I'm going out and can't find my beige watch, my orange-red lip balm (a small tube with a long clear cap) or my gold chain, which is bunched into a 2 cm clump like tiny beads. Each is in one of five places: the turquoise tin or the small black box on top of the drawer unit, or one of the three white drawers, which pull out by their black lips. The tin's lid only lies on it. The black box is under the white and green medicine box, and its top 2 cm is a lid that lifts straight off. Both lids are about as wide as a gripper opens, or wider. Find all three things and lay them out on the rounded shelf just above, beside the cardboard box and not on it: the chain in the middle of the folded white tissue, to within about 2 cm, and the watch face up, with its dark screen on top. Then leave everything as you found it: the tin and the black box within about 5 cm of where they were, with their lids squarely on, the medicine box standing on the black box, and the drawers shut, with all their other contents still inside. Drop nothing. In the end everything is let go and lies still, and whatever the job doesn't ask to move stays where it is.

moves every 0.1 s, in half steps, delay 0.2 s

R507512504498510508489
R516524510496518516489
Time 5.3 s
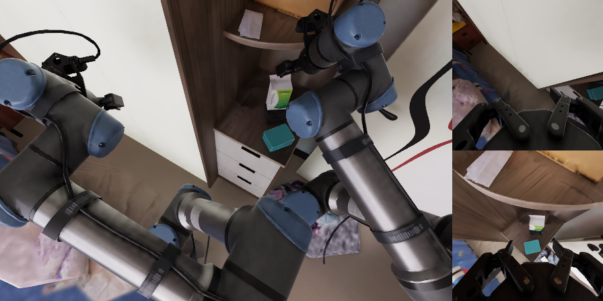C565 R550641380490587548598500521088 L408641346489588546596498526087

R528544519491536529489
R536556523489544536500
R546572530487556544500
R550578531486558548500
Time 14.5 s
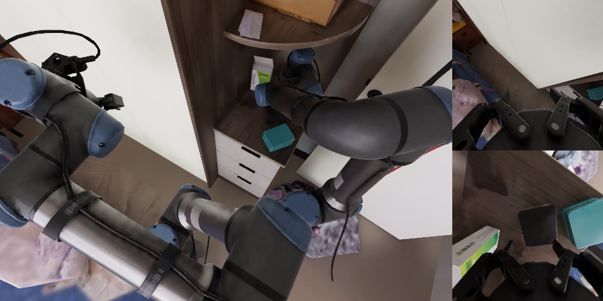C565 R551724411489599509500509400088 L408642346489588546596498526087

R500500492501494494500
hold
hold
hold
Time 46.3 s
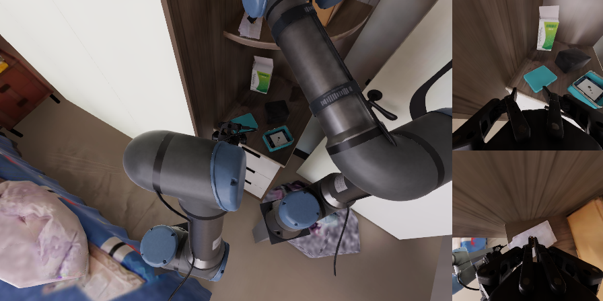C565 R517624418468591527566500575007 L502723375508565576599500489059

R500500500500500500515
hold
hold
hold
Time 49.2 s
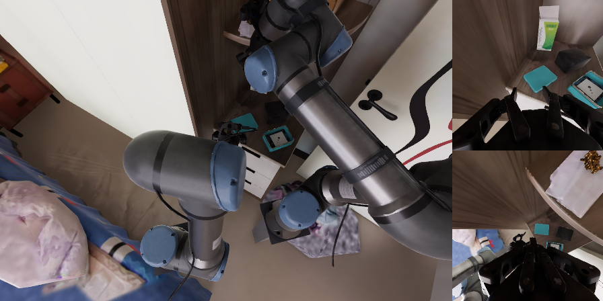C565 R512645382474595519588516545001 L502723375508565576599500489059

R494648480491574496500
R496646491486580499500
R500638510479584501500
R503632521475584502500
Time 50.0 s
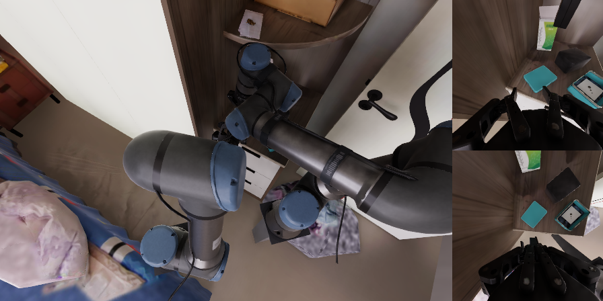C565 R511696381495599513586511450001 L502723375508565576599500489059

R510638546478562490500 L534520512485464494500
R509626547478556490500 L539524516481456493500
R507598539479540495500 L549522518482450496500
R505576530482532496500 L545526517484450498500
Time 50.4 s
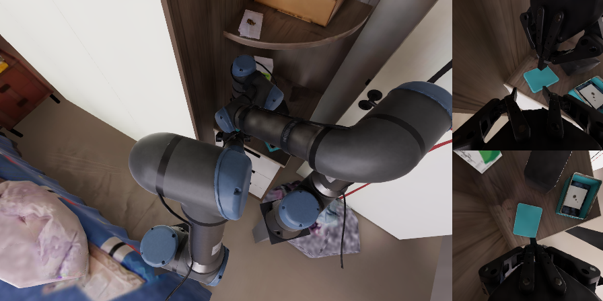C565 R513721389503600499556498417001 L505725377499570572600498504059

R503538515492516498500 L538520511488460499500
R500516508496506499500 L529516509492468500500
L516508504496484501500
L510504502500494502500
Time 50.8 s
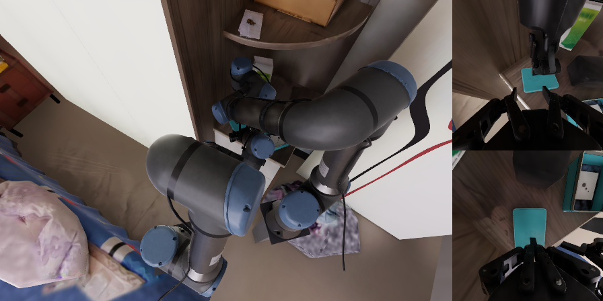C565 R514734394505599489540488409001 L513729380481576562595498532059

hold
hold
hold
hold
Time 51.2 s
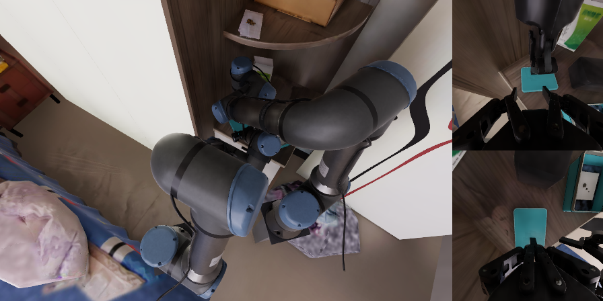C565 R514734394504599489540488409001 L514730380477576561593499537059

R528504511500502502500
R555508521
R584512535499502506500 L497502505500500498500
R593514539496502507500 L495504511499500496500
R588512538496502509500 L485512537501500488500
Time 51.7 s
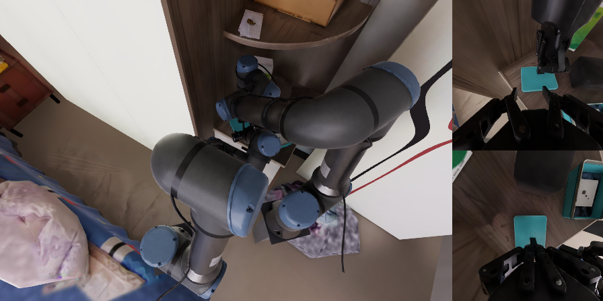C565 R518734396503599489540489409001 L514730380477576560593499537059

R573508532498500508500 L476518558502500482500
R539504516 L470522575504500476500
R518502511 L470524573504502476500
R500512502 L482526547501500486500
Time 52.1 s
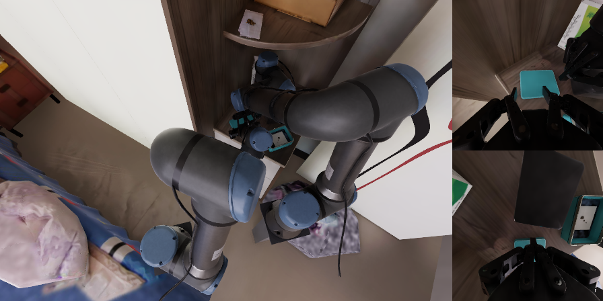C565 R535736403498599487540489409001 L512733387484578561593491536059

R500524502 L493530521
R498530500 L503528503
R499528498 L501526502
R499522498 L501520502
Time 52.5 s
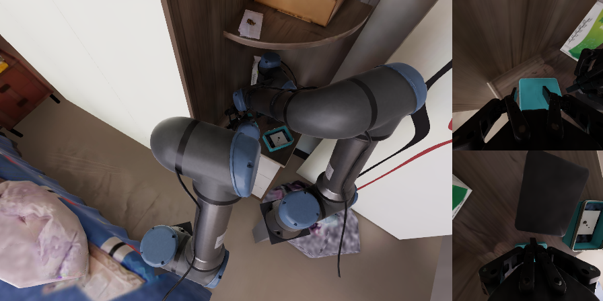C565 R536739403498599487540489409001 L509738394490578562592483536059

R499518498 L501516502
R499512498 L501510502
R499510498 L501506502
R499506498
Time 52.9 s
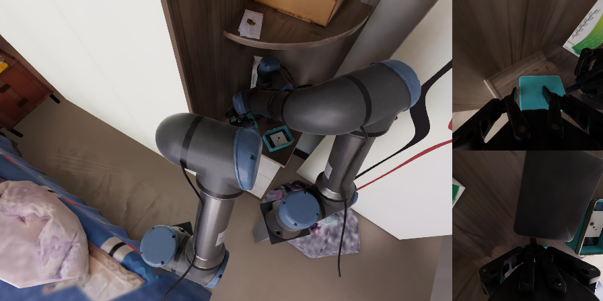C565 R536742403498599487540489409001 L509741394490578562592483536059

R498504500
hold
hold
R497500497 L503498505
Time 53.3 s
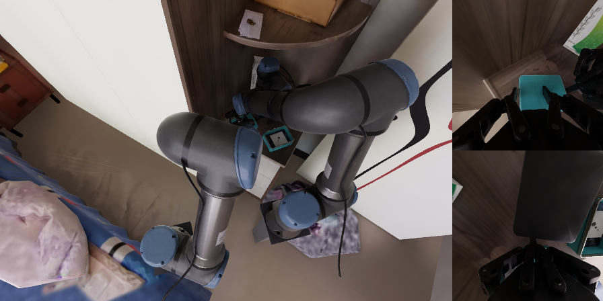C565 R535743403498599487540489409001 L509742395490578562592483536059

R493500496 L504500507
R491500496 L507502506
R500500500 L500500500
R500500500 L500500500
R514500503
R512500503
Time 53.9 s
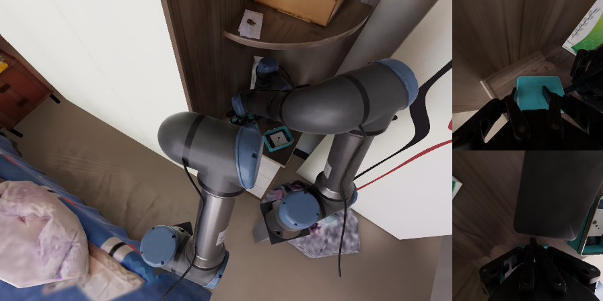C565 R535743403498599487540489409001 L510742395490578562592483536059

R510500502
hold
hold
hold
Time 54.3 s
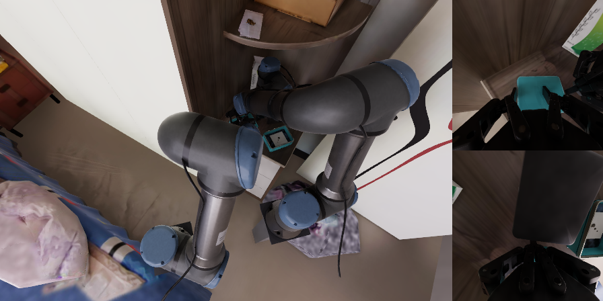C565 R536743403498599487540489409001 L510742396490578562592483536059

R496498501
R490498500498502500500
R490498500
R494500499
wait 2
R494498499
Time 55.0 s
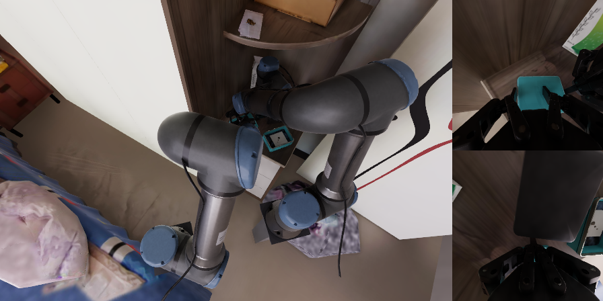C565 R535743403498599486539488409001 L510742396490578562592483536059

R492498498 L500500498
R490498498 L502500499
R493498496 L504500501
R493498496 L504498501
R495498497 L506498501
R494494499 L506496499
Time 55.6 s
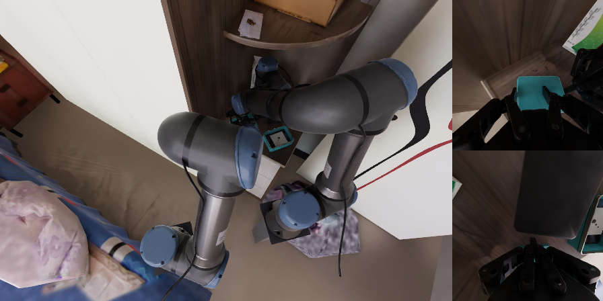C565 R534743403498599486539488409001 L510742396490578562592483536060

R495492497 L508492502
R495486497 L506486501
R494484499 L506482501
R494488499 L506484499
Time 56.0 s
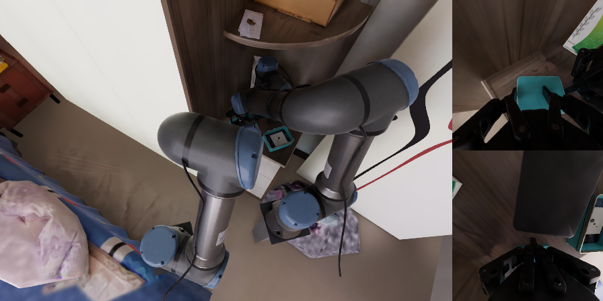C565 R534743403499599486539488409001 L510742396489578561592484537060

R494494501 L506490499
R494496499 L506494499
R494496499 L506496499
R494498499 L506496499
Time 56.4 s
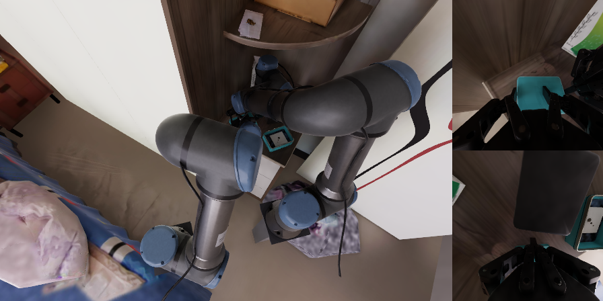C565 R534741403499599486539488409001 L510740396489578561592484537060

R494498499 L506498499
R494498499 L506498499
R494498499 L506498499
R494498499 L506498499
R494498499 L506498499
R494498499 L506498499
R494498499 L506498499
R494498499 L506498499
R494486499 L506484499
R494474499 L506472499
R494462499 L506460499
R494460501 L506458499
R497460495 L509460496
R498464489 L511462490
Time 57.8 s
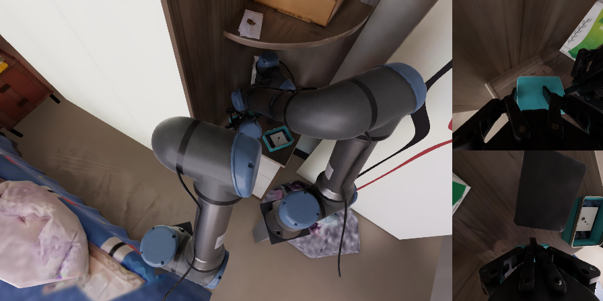C565 R534737403499599486539488409001 L510736396489578561592484537060

R507474471 L519472474
R512482458500498500500 L524480459
R522492444 L534490444
R524496442 L537494441
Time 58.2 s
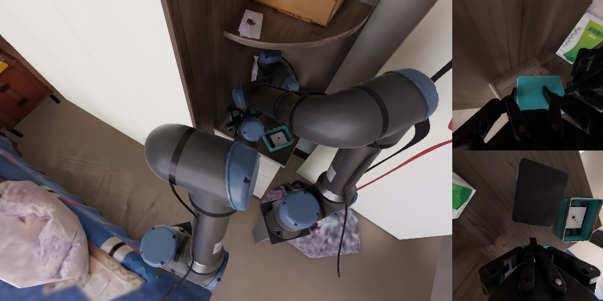C565 R535731400499599487539488409001 L511730393489578561592484537060

R531500442 L542496444
R532498446 L543496449
R533498457 L545496459
R531500466 L543496465
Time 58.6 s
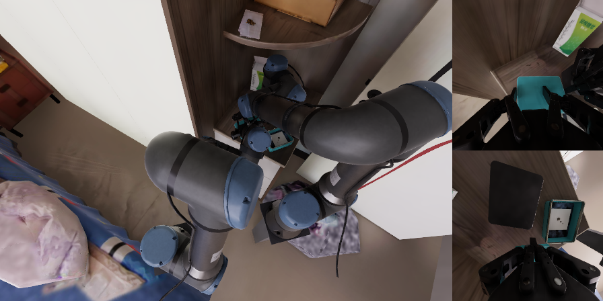C565 R541730390499599487539488409001 L517730383489578561592484537060

R530500478 L542496477
R531500483 L543496486
R532498487 L541496491
R531500489 L541498491
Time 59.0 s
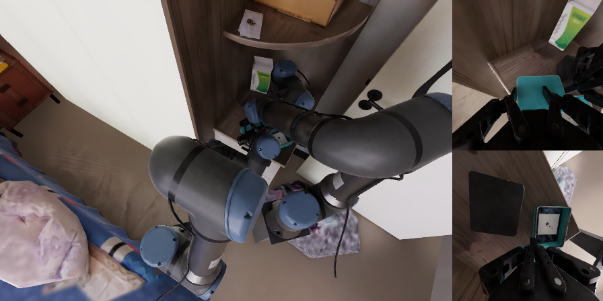C565 R547730385499599487539488409001 L522730377489578561592484537060

R529500491 L541498493
R529500492500498502500 L540498495
R529500492 L538498497
R528500494 L538498497
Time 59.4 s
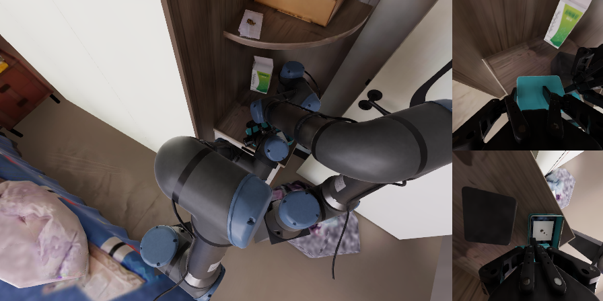C565 R554730383499599487540488409001 L530730376489578561592484537060

R528500494 L538498497
R528500496 L537498499
R528500494 L537498499
R528500494 L537498499
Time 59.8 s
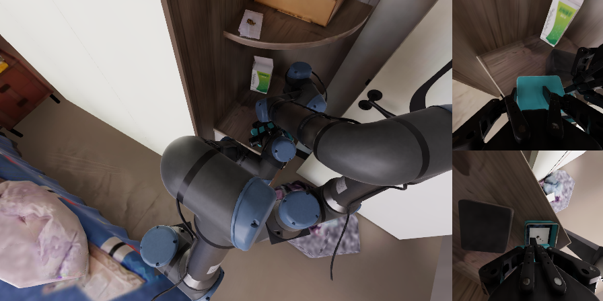C565 R559730383499599487540488409001 L535729375489578561592484536060

R528500494 L538498497
R528500494 L538498497
R528500496 L538498497502500499500
R528500496 L537498499
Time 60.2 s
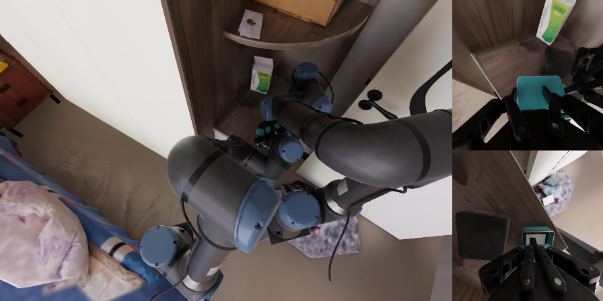C565 R565730382499599487540488409001 L541729375489578561592484536060

R525500498 L535498498
R523500497 L533498498
R517504498 L527502498
R513510497 L523508499
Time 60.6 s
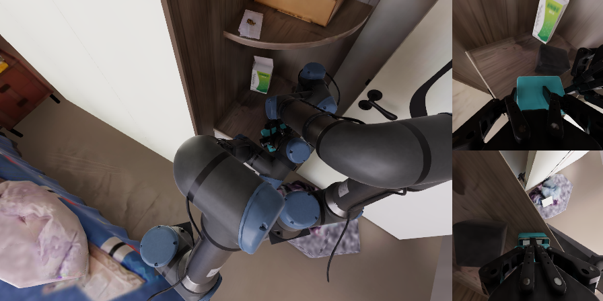C565 R571730382499599487540488409001 L546729375489578562592484537060

R505512497 L515512499
R501514496 L510510500
R497512497 L506506499
R497510497 L506506499
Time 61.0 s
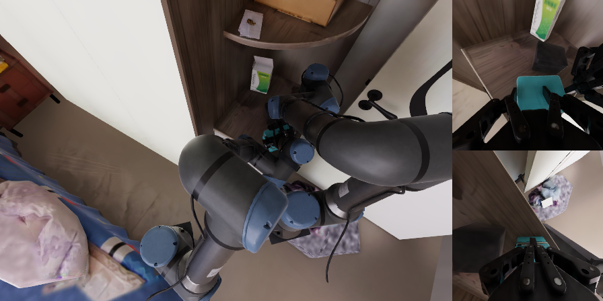C565 R573731382499599487540489409001 L549731374489578562592484537060

R499506498 L504502499
R499504498 L502502499
R500502498 L501500496
R502500500 L499500496
